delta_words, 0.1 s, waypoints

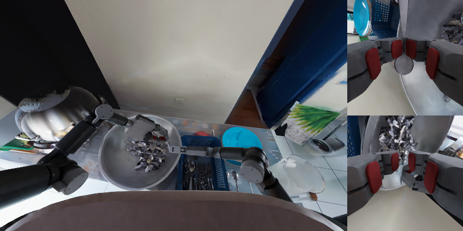R -4 679 290, -72 62 31, -68 -71 -19, 26. L -46 704 379, 70 71 6, -69 70 -20, 9. Base. Head 0 50. Camera 892, 0 77 63, 100 0 0

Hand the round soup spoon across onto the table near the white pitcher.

R left 6 down 6 away 3 tipaway 1 close 2 L near 1 tipleft 1 close 1 B500500500
